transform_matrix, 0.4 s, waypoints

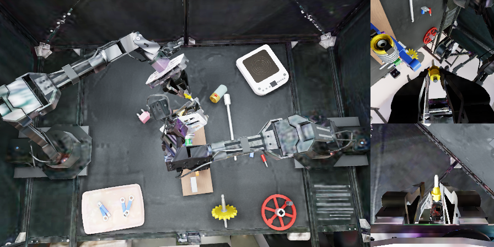R 100 -7 254, 85 -30 -44, -10 73 -68, 23. L 131 14 259, -53 -64 -56, 12 -71 69, 12. Camera -158 24 1053, 23 -1 -97, -4 -100 0
right matrix: -0.521 -0.102 0.848 0.100 -0.622 0.726 -0.295 -0.007 -0.585 -0.681 -0.441 0.254; gripper: 0.023
left matrix: 0.840 0.124 -0.527 0.131 -0.295 -0.711 -0.638 0.014 -0.454 0.692 -0.561 0.259; gripper: 0.012

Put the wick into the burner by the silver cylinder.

right matrix: -0.514 -0.109 0.851 0.067 -0.635 0.716 -0.292 0.005 -0.577 -0.690 -0.436 0.265; gripper: 0.024
left matrix: 0.842 0.126 -0.524 0.130 -0.295 -0.706 -0.644 0.014 -0.451 0.697 -0.558 0.261; gripper: 0.000
